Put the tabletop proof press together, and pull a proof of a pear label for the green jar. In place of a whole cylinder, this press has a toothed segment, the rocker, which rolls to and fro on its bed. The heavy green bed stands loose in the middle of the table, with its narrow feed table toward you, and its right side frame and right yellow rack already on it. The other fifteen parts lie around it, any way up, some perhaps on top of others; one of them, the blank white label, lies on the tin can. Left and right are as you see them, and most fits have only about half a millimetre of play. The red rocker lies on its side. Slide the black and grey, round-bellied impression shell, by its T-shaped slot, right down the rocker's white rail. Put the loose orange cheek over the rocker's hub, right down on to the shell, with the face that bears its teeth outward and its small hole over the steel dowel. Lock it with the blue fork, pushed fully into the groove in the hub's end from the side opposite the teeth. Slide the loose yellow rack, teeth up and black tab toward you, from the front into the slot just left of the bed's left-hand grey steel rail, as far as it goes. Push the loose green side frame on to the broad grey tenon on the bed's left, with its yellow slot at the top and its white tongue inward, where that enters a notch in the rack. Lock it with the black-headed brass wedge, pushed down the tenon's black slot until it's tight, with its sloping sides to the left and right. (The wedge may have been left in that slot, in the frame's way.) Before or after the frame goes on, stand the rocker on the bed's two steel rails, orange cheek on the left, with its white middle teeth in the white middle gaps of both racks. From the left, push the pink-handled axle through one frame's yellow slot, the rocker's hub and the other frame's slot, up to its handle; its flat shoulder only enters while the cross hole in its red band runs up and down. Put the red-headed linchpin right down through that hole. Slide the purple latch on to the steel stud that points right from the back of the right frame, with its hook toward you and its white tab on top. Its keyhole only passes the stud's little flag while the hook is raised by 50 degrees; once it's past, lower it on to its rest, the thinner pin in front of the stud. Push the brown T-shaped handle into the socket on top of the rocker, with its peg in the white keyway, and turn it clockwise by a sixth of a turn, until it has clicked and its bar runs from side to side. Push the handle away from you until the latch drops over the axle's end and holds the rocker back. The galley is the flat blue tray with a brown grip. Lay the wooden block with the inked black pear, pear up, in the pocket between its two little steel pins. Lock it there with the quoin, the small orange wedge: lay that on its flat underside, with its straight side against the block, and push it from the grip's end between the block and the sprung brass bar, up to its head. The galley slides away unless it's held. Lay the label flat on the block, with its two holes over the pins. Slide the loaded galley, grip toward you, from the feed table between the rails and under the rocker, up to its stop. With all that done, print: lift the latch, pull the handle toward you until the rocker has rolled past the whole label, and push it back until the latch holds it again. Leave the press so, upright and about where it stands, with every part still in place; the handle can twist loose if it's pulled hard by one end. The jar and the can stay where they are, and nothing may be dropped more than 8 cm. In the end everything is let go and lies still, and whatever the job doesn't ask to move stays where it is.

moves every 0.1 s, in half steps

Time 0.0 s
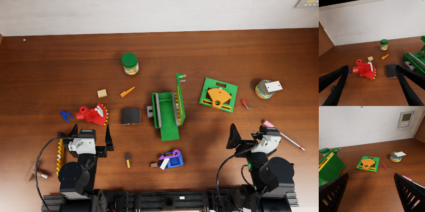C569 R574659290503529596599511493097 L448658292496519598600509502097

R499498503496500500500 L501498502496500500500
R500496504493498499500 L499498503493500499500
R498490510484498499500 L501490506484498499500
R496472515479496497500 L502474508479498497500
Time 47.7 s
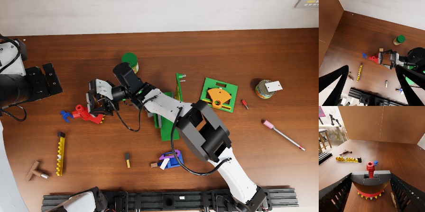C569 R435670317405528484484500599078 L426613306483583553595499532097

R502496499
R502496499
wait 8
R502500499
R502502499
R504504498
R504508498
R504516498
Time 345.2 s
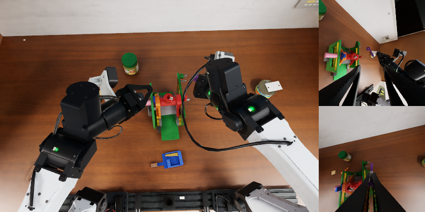C569 R537638325492569572598519493007 L495619304565540564551414502047

R487496557465474483493 L501540497491500504500
R488496559468474484493 L499530498493500503500
R490498562468476484493 L500516500
R489502556471476485493 L500512500
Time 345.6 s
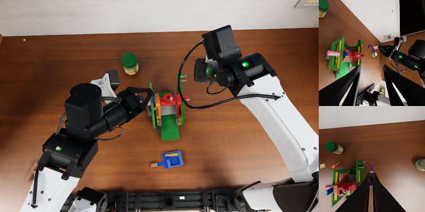C569 R538641334497584554600505498007 L495623304565543563552415504047

R485506553474478488493 L501510502
R476512538483482492493 L501506502
R469514528489486496493 L501504502
R471510514493488499493 L501504502
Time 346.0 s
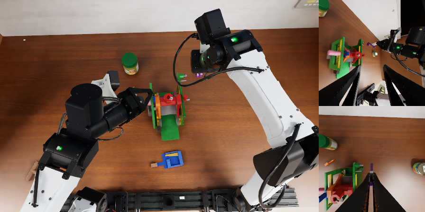C569 R537645340500590544600498503007 L495623304565543563552415505047

R473506508496492502493
R472504502499494503493
R470502501500494504493
R467506500500494504493
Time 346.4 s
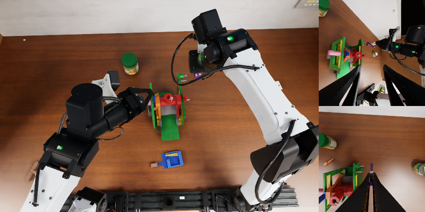C569 R536646340500590543600498505007 L495623304565543563552415505047

R470510501
R471514498
R471520496
R475520494
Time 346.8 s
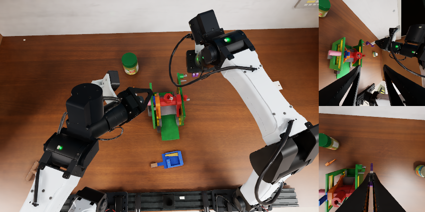C569 R534646341499590544600498506007 L495624304564544563552415505047

R478518495
R483514497
R483514497
R483512497
R483512497
